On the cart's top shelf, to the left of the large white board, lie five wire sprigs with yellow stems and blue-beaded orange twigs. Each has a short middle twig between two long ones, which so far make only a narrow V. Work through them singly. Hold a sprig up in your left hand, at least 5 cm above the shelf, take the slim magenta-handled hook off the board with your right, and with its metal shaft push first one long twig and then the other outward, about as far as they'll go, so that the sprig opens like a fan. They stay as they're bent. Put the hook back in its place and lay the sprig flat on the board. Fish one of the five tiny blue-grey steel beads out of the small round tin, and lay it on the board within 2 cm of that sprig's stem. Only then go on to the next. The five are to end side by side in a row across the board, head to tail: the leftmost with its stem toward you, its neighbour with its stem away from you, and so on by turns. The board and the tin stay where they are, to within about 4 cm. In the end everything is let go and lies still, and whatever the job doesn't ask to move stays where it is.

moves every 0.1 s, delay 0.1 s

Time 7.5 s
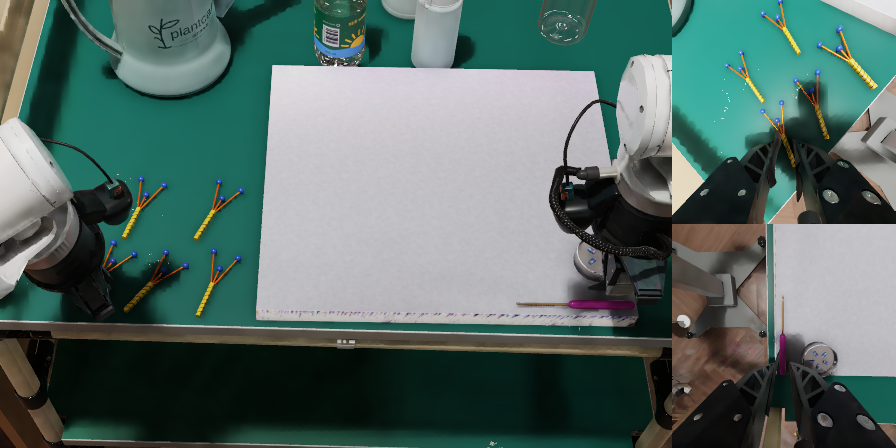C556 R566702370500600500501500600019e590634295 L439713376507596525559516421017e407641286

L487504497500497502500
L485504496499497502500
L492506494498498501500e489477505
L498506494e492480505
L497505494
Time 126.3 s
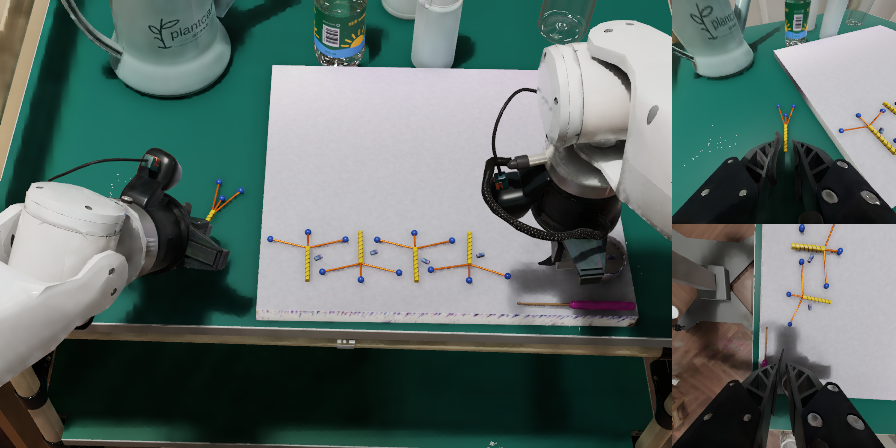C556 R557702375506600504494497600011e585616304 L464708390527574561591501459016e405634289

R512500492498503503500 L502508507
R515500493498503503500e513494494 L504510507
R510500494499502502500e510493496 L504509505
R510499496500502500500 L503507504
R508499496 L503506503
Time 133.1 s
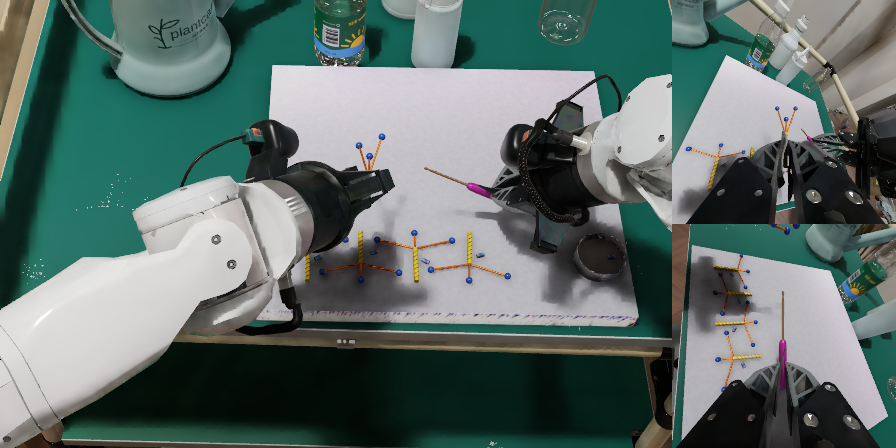C556 R538698398453578542524466591008e592626297 L509683386549556567578438495004e417646291

R492501503504501508493 L508497498499499494496
R488493499503501507493 L511492499498498493496
R482482499506501510493 L517485499497496490496
R486488497504500507493 L514488499499498493496
R495498497 L506497498
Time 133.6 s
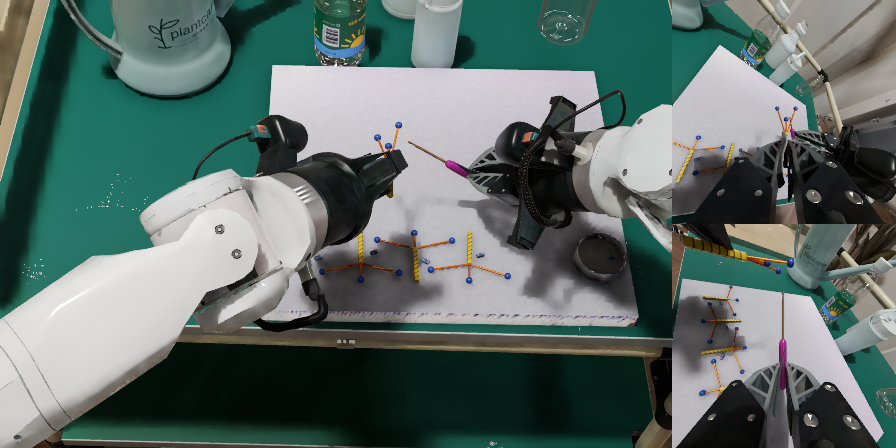C556 R533694399444566549531461587008e594629295 L514678385553552567570428500004e419648291

R498500499
R498500499
R498500499
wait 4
R496496499
R493493499
R488488500
R485485500
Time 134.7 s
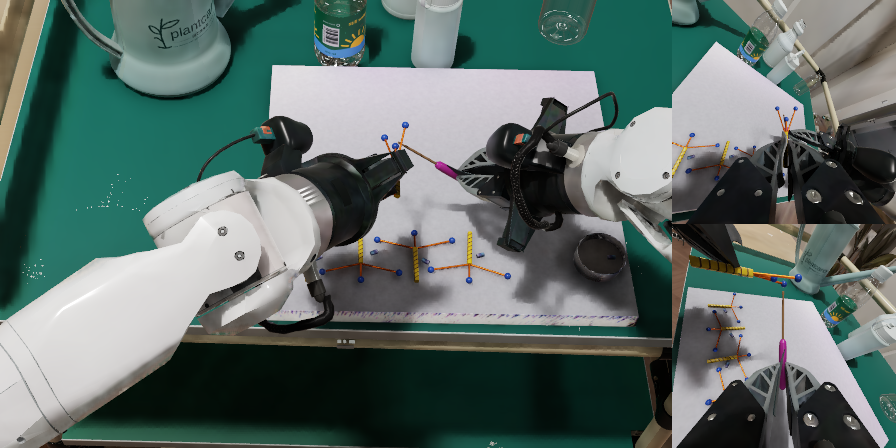C556 R530693398443566549531462587008e594630294 L514679385554552567570428500004e420648291

R482491498
R482499497
R486505493
R489509490
R493509488
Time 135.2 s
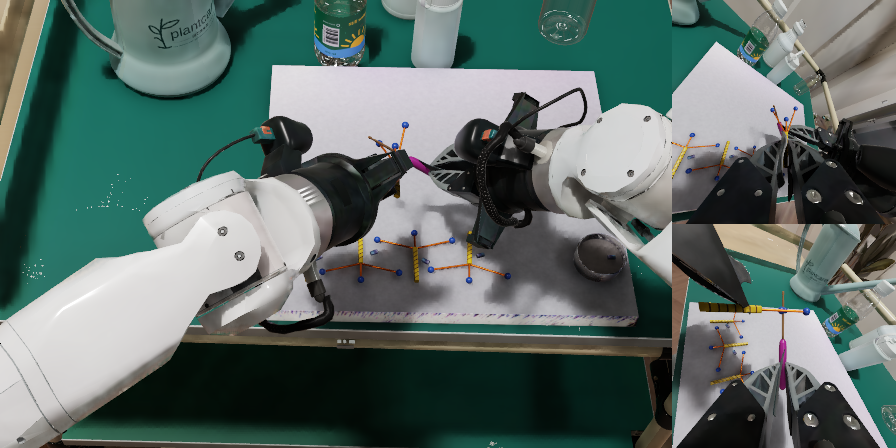C556 R523691397443566550531461587008e594630295 L514679385554552567570428500004e420648291

R496508488
R498506490
R498504491
R500503494
R501502497
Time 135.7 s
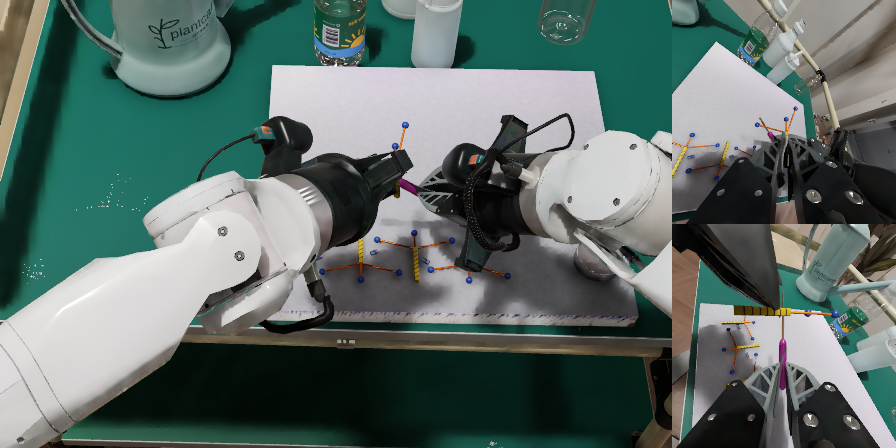C556 R521693392443566550531461587008e595631293 L514679385554552567570428500004e420648291

R503499507
R505496517
R511488520
R516483516
R517482507
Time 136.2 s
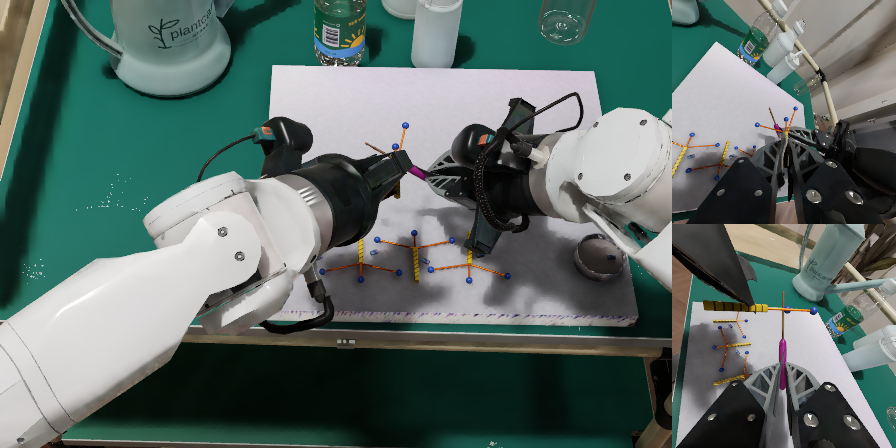C556 R523691397443566549531462587008e594629294 L514679385554552567570428500004e420648291

R517482500
R514485493
R511487490
R507491487
R505493486
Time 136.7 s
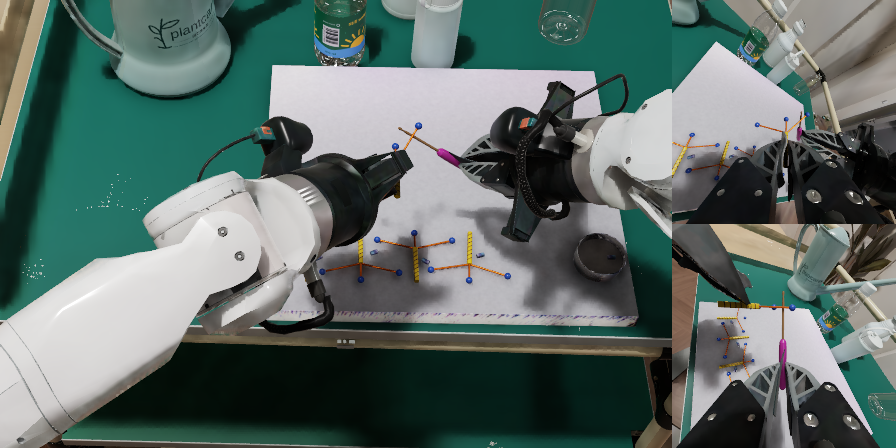C556 R530685394443566549531462587008e599626291 L514679385554552567570428500004e420648291

R502496491
R501499497
R501504503
R502507508
R511514508
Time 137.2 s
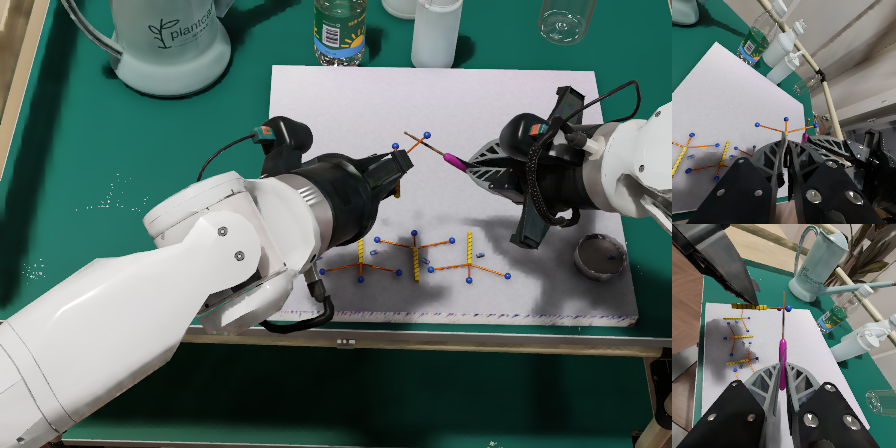C556 R532684393443566549531462587008e602626289 L514679385554552567570428500004e420648291

R518520505
R525520495496499493493e501504498 L502502499500500503496
R525516485492498487493e503496499 L504505499500499507496
R525508483492498486493 L509509497500500510496
R526508482492497486493 L510511496500500513496
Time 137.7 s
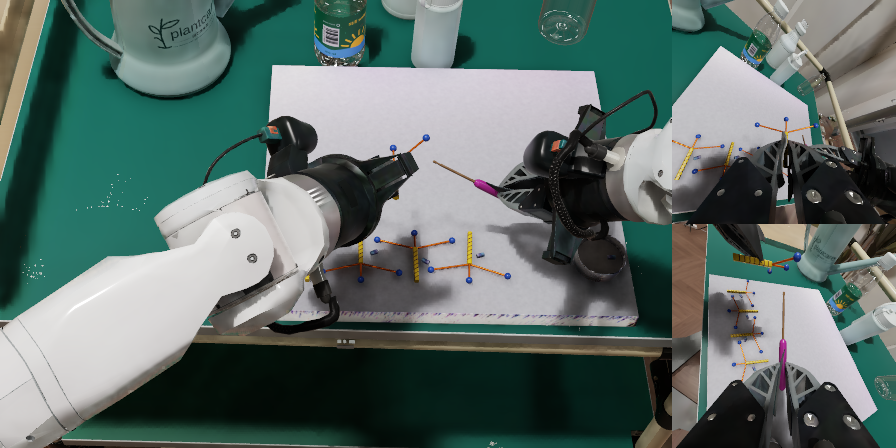C556 R542692389452577541524466591008e601625290 L515681385548556568576435500004e422648293

R528510480491497486493 L510512496500500514496
R529510480491497485493 L512511496500501514496
R528510481492497485493 L511512496499501514496
R527510481492497486493 L511512496499501514496
R526510482491497486493 L511511496500501514496
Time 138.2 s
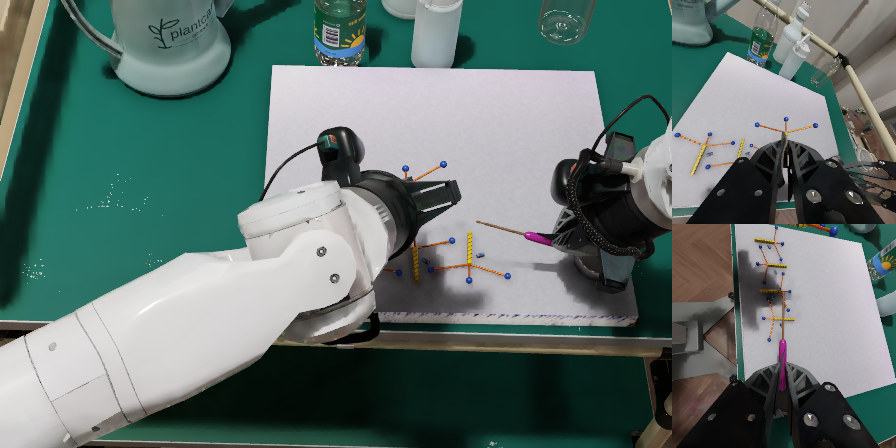C556 R554698379469591526513477596008e603620290 L518686384533565568589454501004e430646298

R524509484491497486493 L511512496500501514496
R520508487491497486493 L511512496499501514496
R518508489490497486493 L510512496499501515496
R512507493490497487493 L510511496499501515496
R509506497490497487493 L511512496498501514496
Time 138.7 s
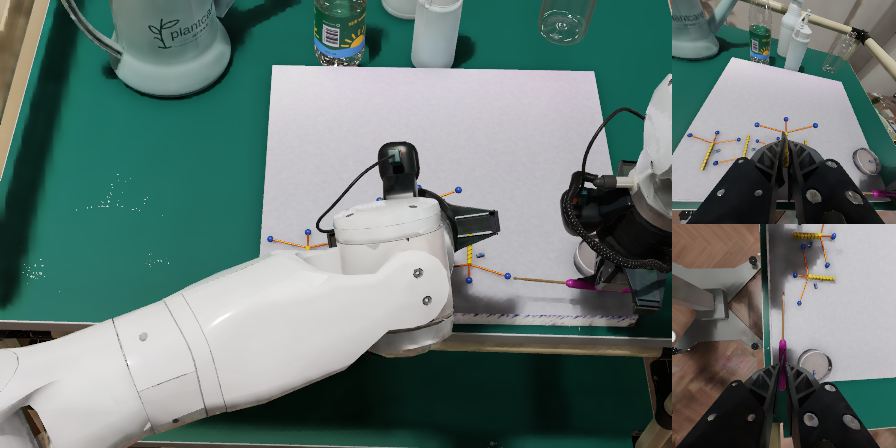C556 R564703370491599507503494600008e599617295 L521692382515572568598479501004e442644303

R506508500495498492493 L509509497499500510496
R503509502499499497493 L506506498499500507496
R504510500 L504505498499501505496
R501510500 L504503499500501504496
R502509500 L503504498500501503496
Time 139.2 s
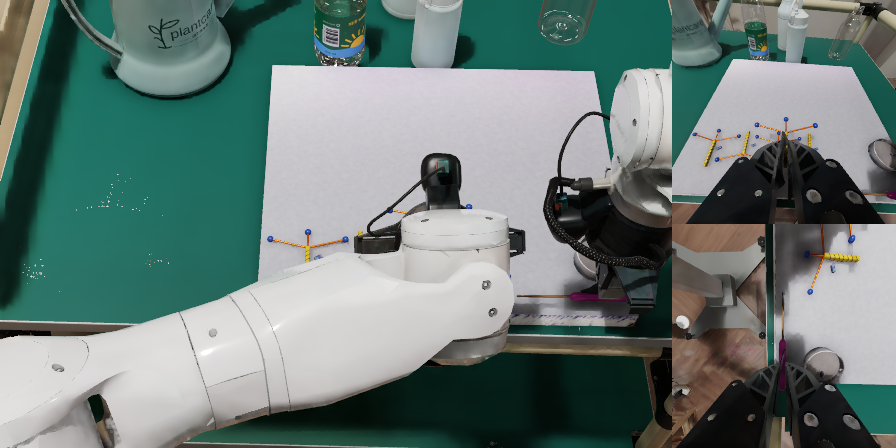C556 R566707370499600500501500600008e592617299 L524696381504574567600494501004e451643305

R502509500 L503504498499501503496
R502508500 L502503498499500504496
R501507500 L503502498500500503496
R501504500 L503502499
L501502499
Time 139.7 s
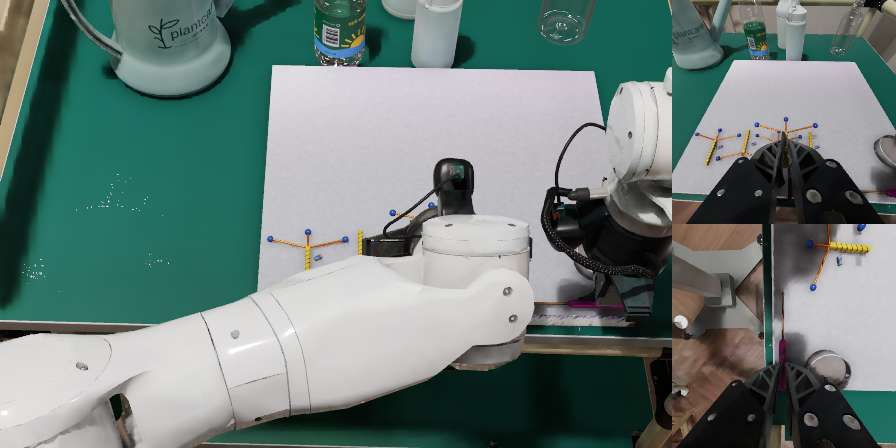C556 R566710370499600500501500600008e591619300 L525697381500574567600499501004e454643305

L502501499
L502501499
L502501499
hold
hold
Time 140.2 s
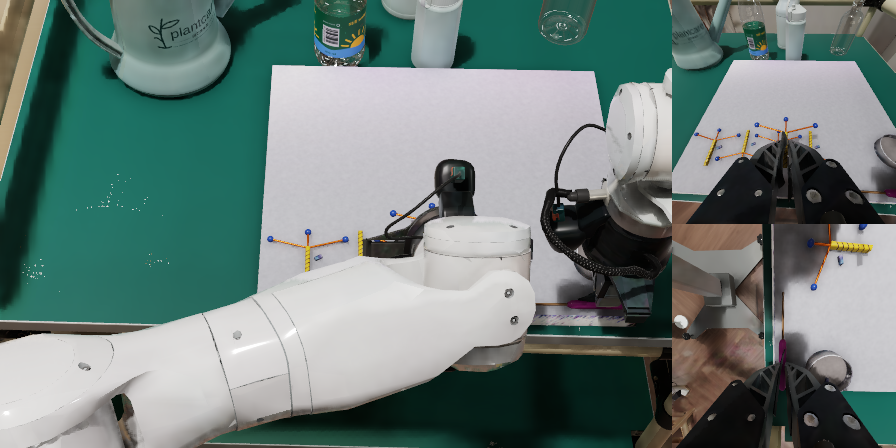C556 R566710370500600500500500600008e591619300 L525697381500574567600499501004e454643305

hold
hold
hold
R501500500500500500514
R501500500500500500511
R500500500500501500508
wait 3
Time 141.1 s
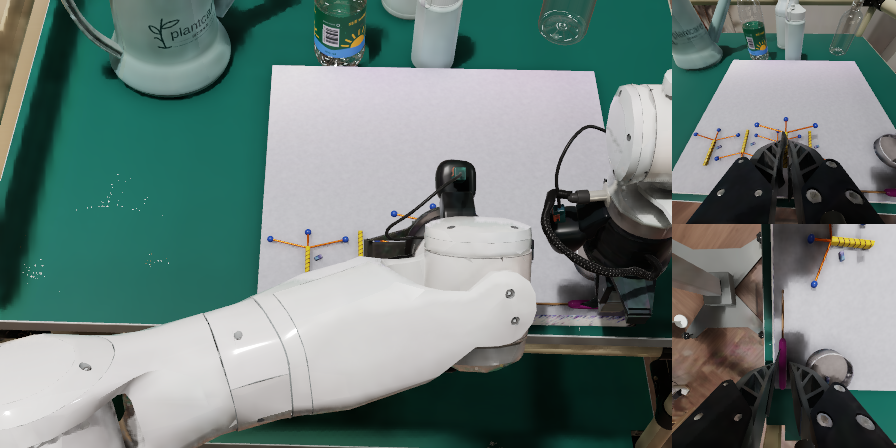C556 R566711370500600500501500600018e592619299 L525697381500574567600499501004e455643305

R499492500
R499485500
R505475499502498500500 L510502500
R510470497503496500500 L521505501
R515473496503496500500 L532507501
R515479495503497501500 L534507502
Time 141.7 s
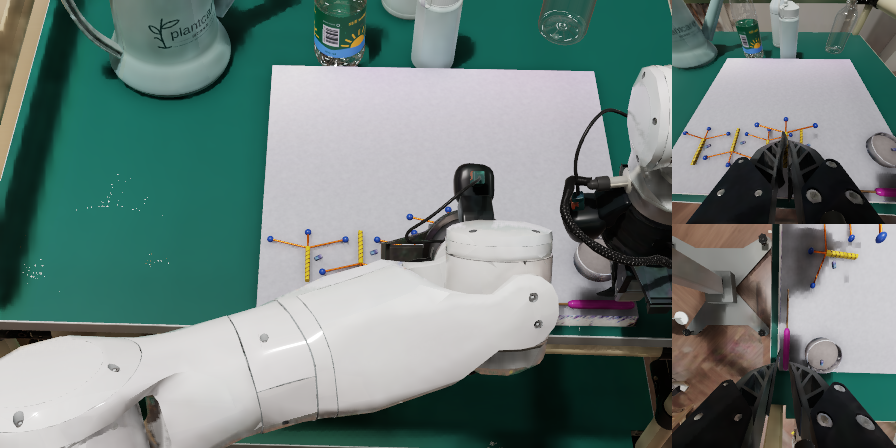C556 R569702368500600502498498600018e596615297 L531699381500574567600499500004e460643304

R514484495502498500500 L531505502500500501496
R514484495502498500500 L529507502
R512485495 L526508503501499501496
R514487496501498500500e510488492 L523507502
R510489497e507488494 L518505502
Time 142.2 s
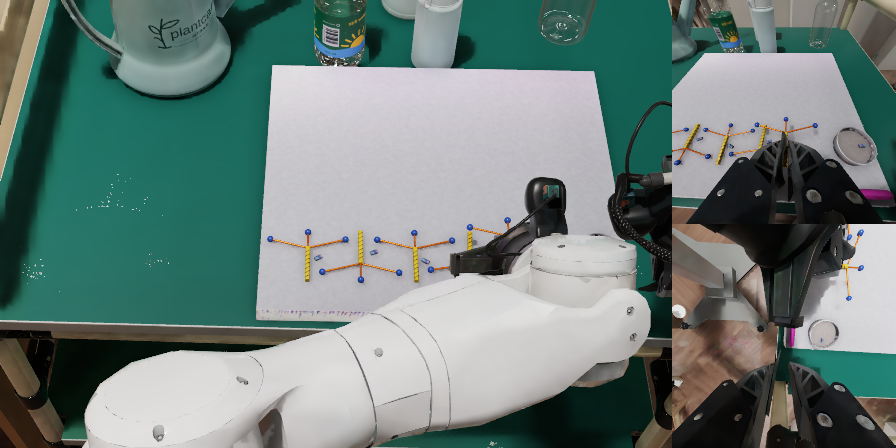C556 R576694365499600504494496600018e604610291 L546703381500574567600500501004e478640301

R507493499 L509502502
R506494498501499500500 L502504501
R506492497 L498507502
R508492498 L499509500
R506493498501499500500 L500508500
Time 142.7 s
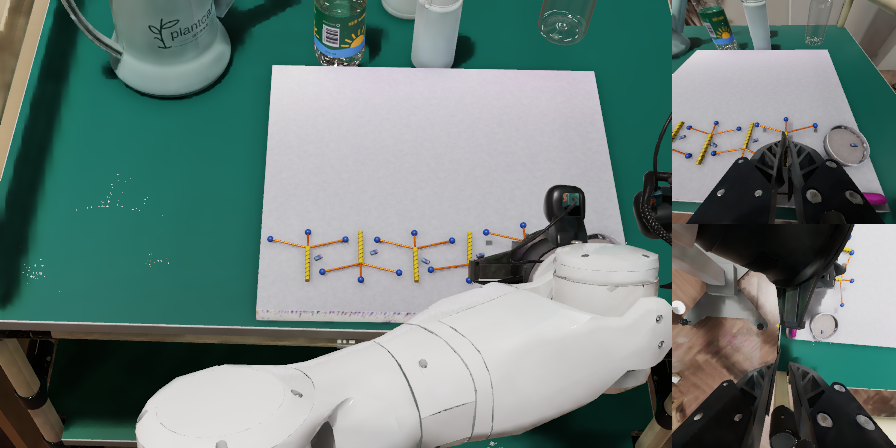C556 R580691364499600506492494600018e606607288 L549706381499574567600500501004e485639298

R505494498 L500507500
R505493498e503491497 L500506500
R505493499501499499500e502490497 L499507500
R506494499 L500506500
R503497499 L499503500
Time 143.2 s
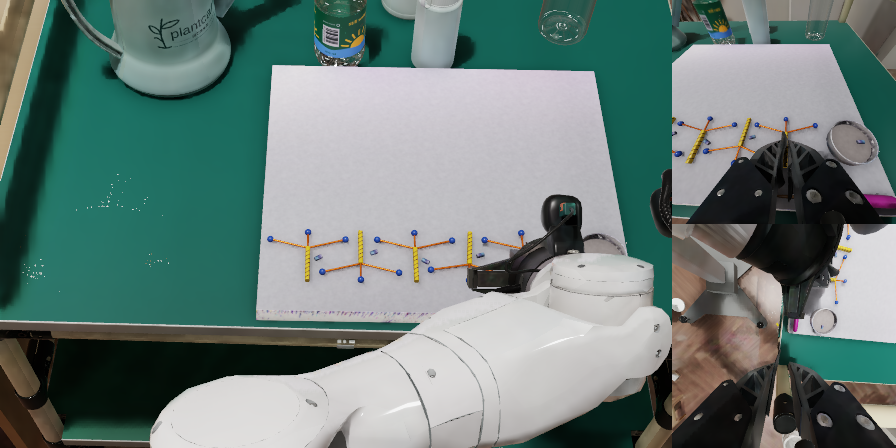C556 R582688363499600507491493599018e608605286 L549710381499574567600500501004e487639296

R501499500
hold
hold
hold
R500501503 L499500500500500501514
R499502505 L499500500500500501508
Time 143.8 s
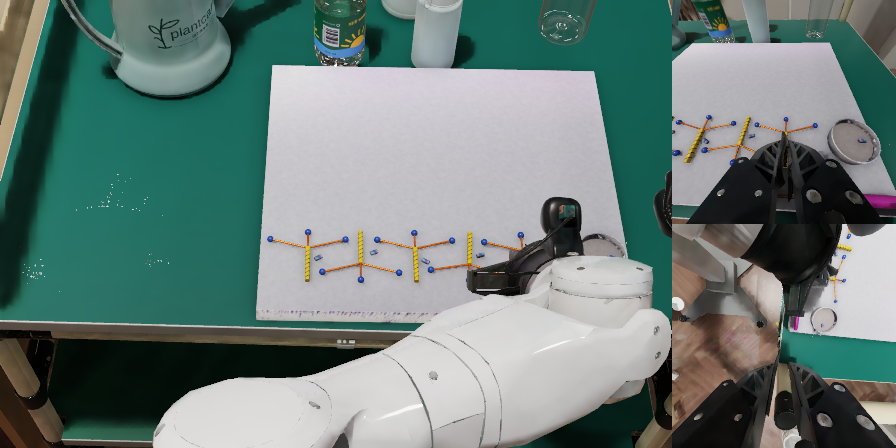C556 R582687363500600507491493599018e608604286 L549710381499574567600500501006e487639297

R497505508 L500493500500500500505
R496508509 L501485500
R495508508 L488480500498500500500
R496507507 L475480498496500500500
R496506507 L471481500496500499500
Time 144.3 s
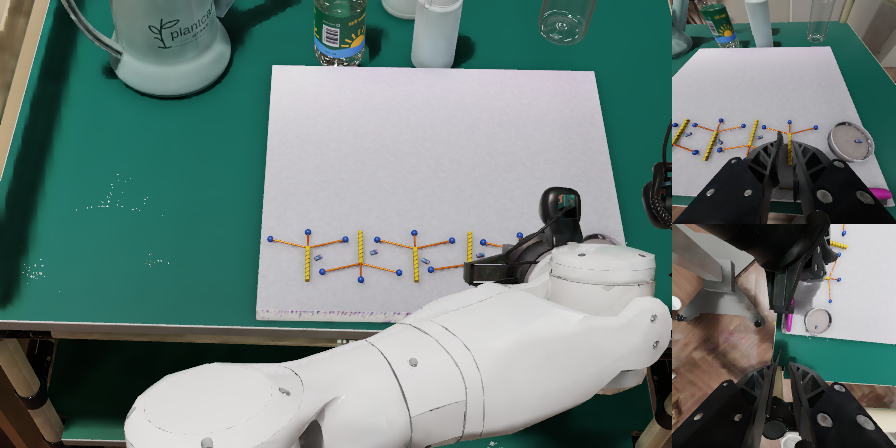C556 R581690367500600507491493599018e605605290 L544704380498576565600502501012e479640300

R496506507 L471486499497500498500
R496506507 L468490498497500499500
R496506507 L464494497497500500500
R496505507 L465495497498500499500
R496505507e491498507 L464496496498500499500
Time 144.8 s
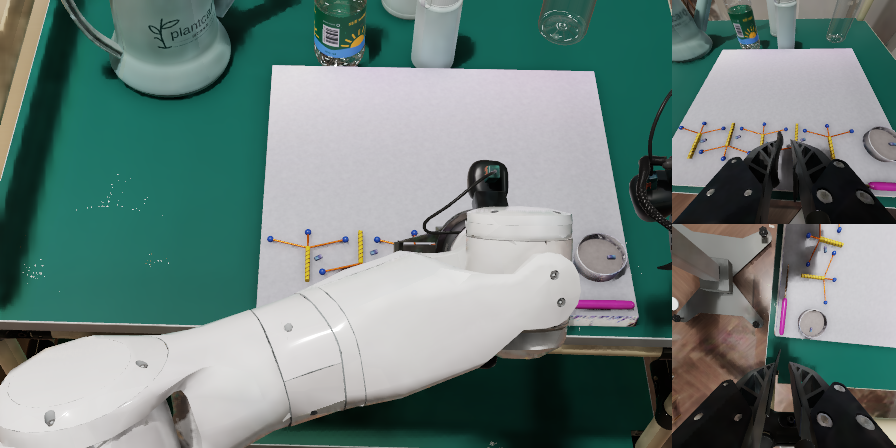C556 R580693371500600507491493599018e601607293 L528699379499579561600501501012e460642304

R497506507e491498507 L464497496497499500500
R499505507 L464497496
R498505507 L464497497498500499500
R497506506 L463498496
R497507506 L463497497498500500500
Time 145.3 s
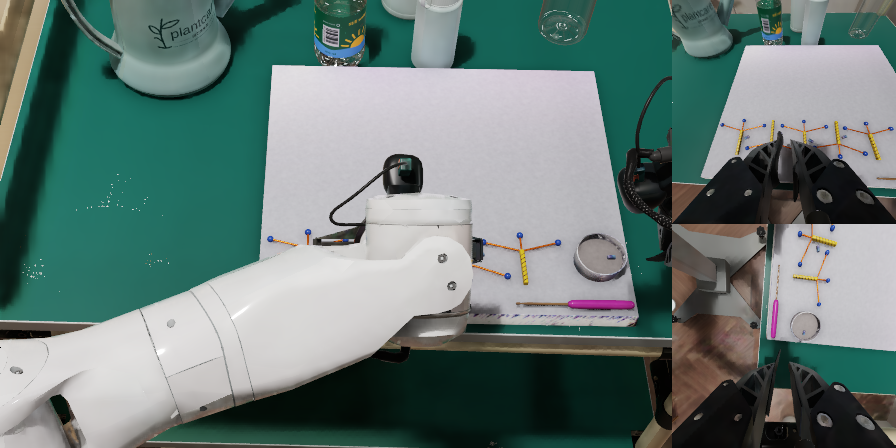C556 R579695374500600507491493599018e598607296 L511698378499581558600500501012e444643304

R496506507 L464498496497500500500e467491496
R496506507 L464497497e468489495
R496506507 L463495499499500500500
R496506507 L463497497
R496506506 L463496498498499500500
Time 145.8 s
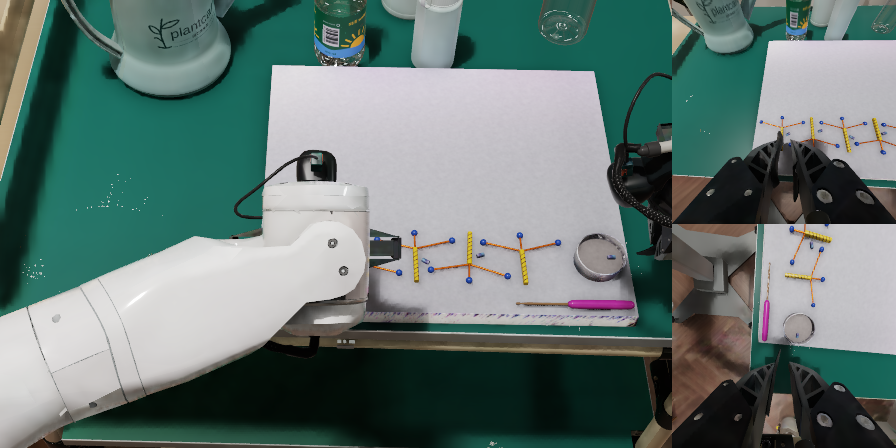C556 R578698378500600507491493599018e593609300 L492697377499583555600500501012e426640300

R496506507 L464497496
R496506507 L464496497498500500500
R496505506 L466497496
R498504504 L478498499499499500500
R498503503 L483498498
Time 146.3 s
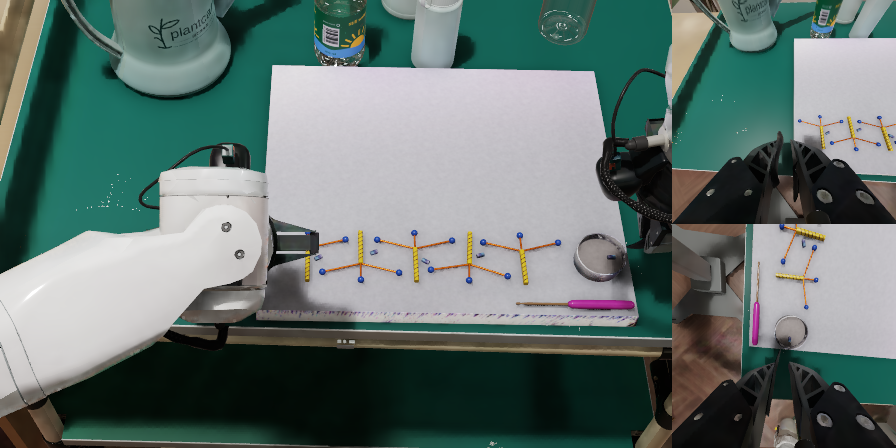C556 R577700381500600507491493599018e589611302 L476695376499585553600501502012e414637295

R497503503 L484498498498500499500e487490495
R497503503 L482498499e487489495
R497503502 L485496500
R498503502 L489498499
R497502501 L491499499
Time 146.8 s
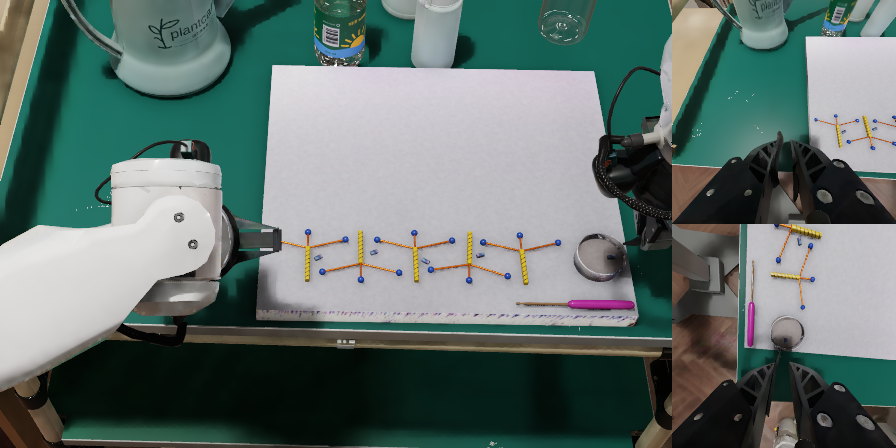C556 R576701382500600507491493599018e587612303 L469695375499586551600500502012e409633293

R498502501 L492499500
R498502501 L493499500499500500500
R498502501 L493498500
R497502501 L493497501
R497502501 L495497501
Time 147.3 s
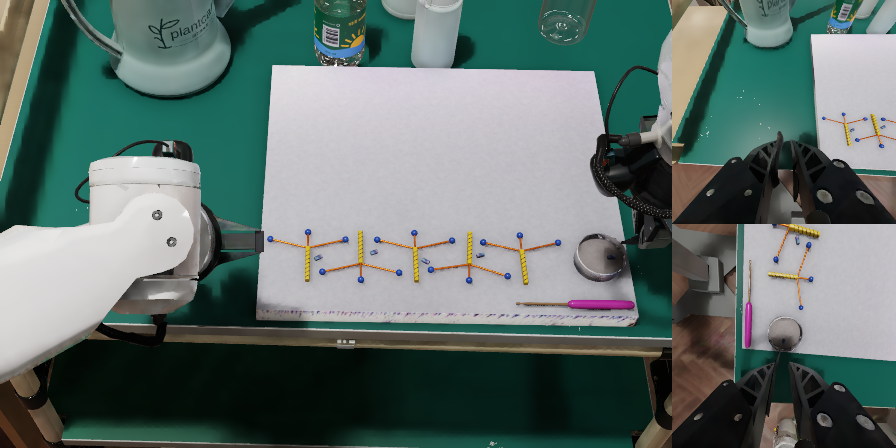C556 R576701383500600507491493599018e586613304 L465695374499587550600500502012e407632292

R498501500 L499498501
hold
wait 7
R497505500500499500493
R493509499500499500493
R494507500
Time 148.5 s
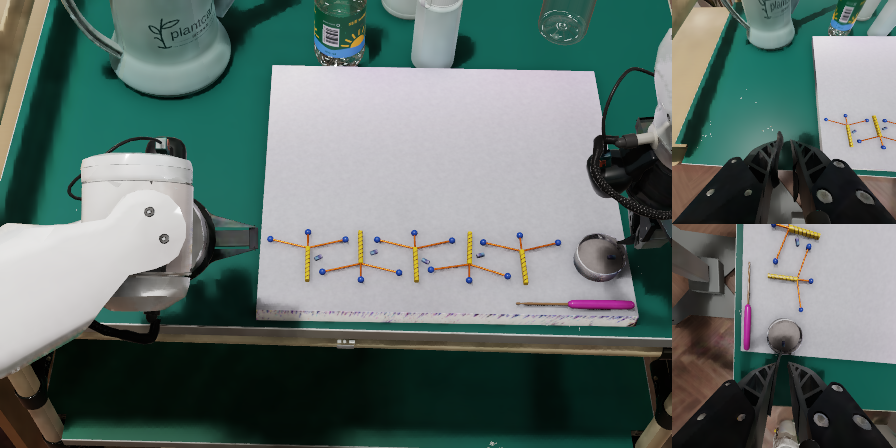C556 R575702383500600507491493599014e585613304 L464694375499586550600500502012e406632291

R495507500
R495507501
R495507500
R497506501
R499506501
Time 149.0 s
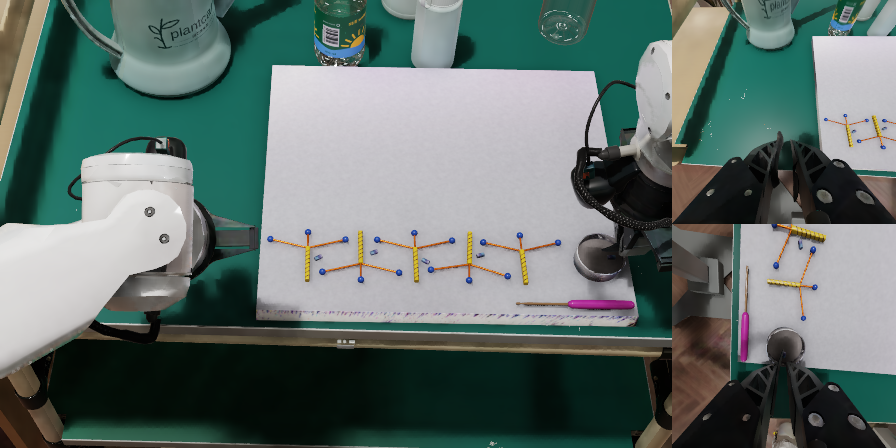C556 R572706383500600507490493599012e583615305 L464694375499586550600500502012e406632291

R499505501
R499506501
R499507502
R499505501
hold
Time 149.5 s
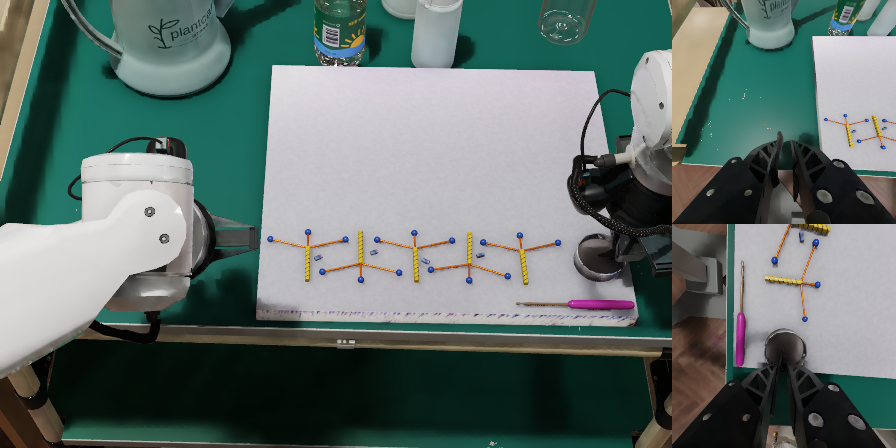C556 R572709383500600507490493599012e582617305 L464694375499586550600500502012e406632291

hold
hold
R499500501500500500488
R499500501500500500488
hold
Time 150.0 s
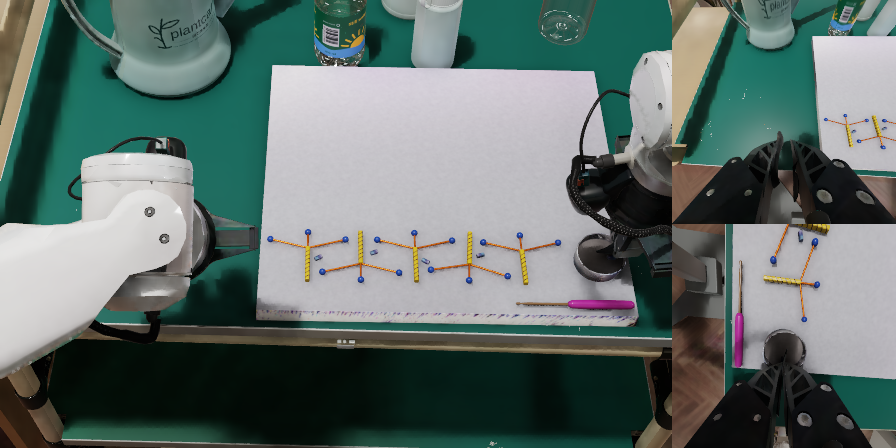C556 R572709383500600507490493599003e582617305 L464694375499586550600500502012e406632291

hold
hold
R500496499
R500491500
R501485501
R501482502
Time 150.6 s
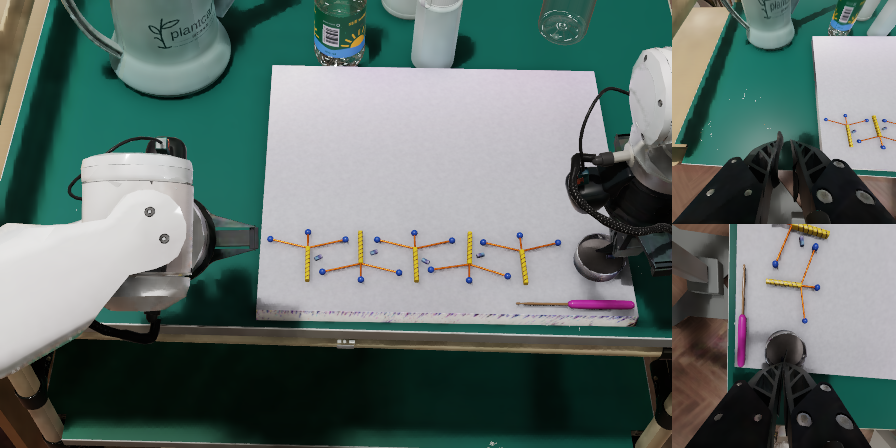C556 R572707383500600506490494599003e582616305 L464694375499586550600500502012e406632291

R487485501
R471488500499500500498
R465490499
R467497500499500500498
R473504499
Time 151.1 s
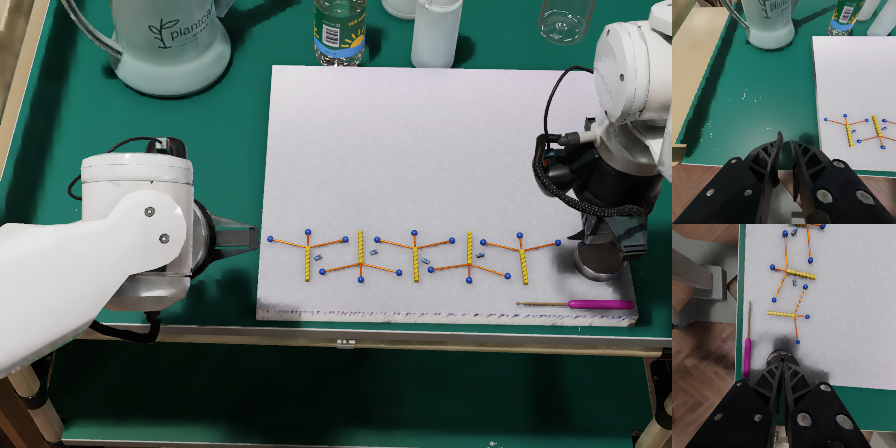C556 R562702383500600505490495599003e580613306 L464694375499586550600500502012e406632291

R475507499499500500498
R482506499
R487504500
R494507500
R498509501
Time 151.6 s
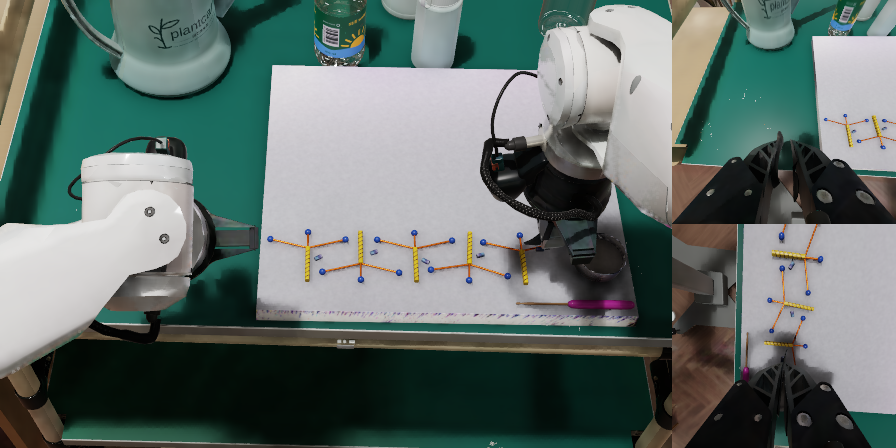C556 R553705383500600504490496599003e574615308 L464694375499586550600500502012e406632291

R500509500
R500508500
R500507501
R500507501
R500507501
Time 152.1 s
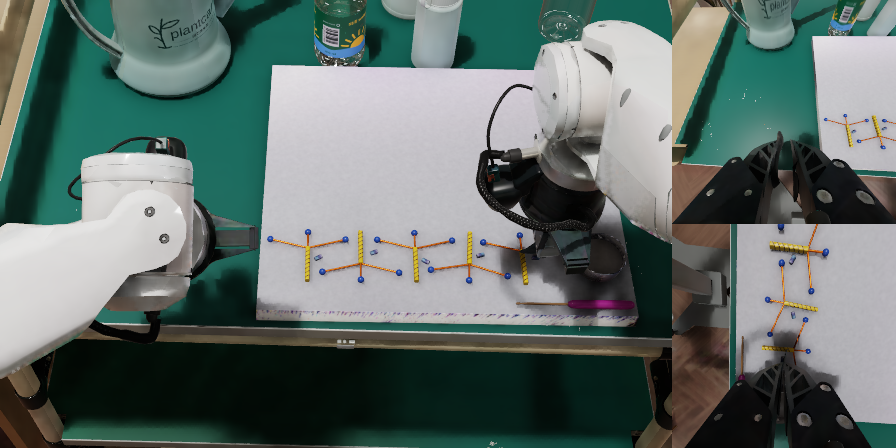C556 R552709383500600504491496599003e573617308 L464694375499586550600500502012e406632291

R500505500
R500502500
hold
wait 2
R500500500499500500514
R500500500499500500508
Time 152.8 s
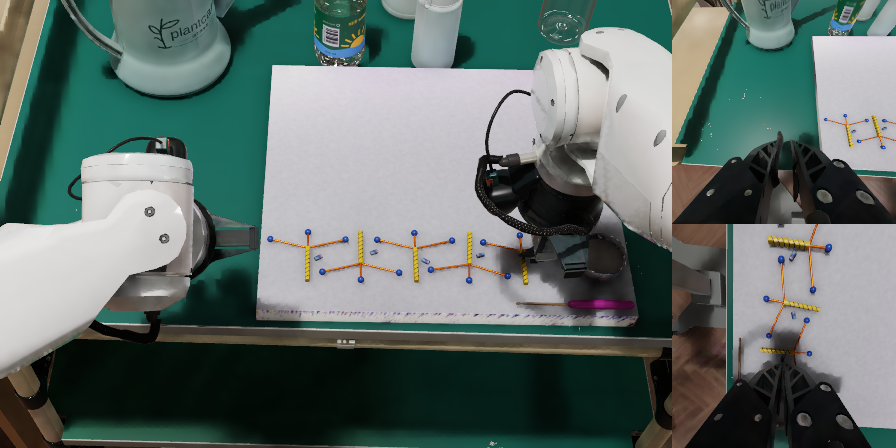C556 R552710383500600504491496599005e572619308 L464694375499586550600500502012e406632291

R500500500500500500505
hold
hold
hold
hold
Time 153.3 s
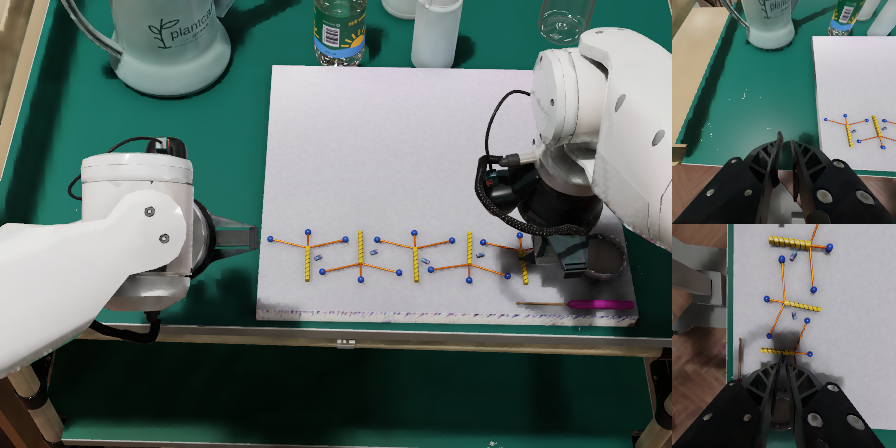C556 R552711383500600504491496599011e572618308 L464694375499586550600500502012e406632291

R499493500
R499486500
R505473499
R509464498
R512460497
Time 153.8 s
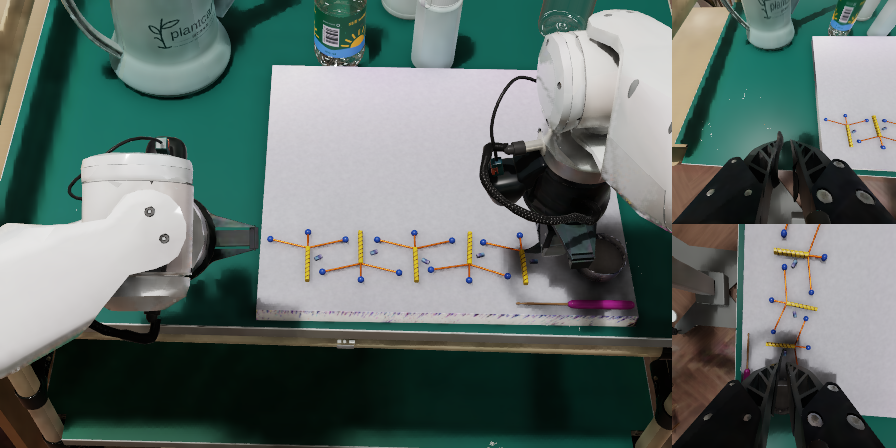C556 R554704382500600503491497600011e575615308 L464694375499586550600500502012e406632291

R513460495
R508476497
R502491501
hold
hold
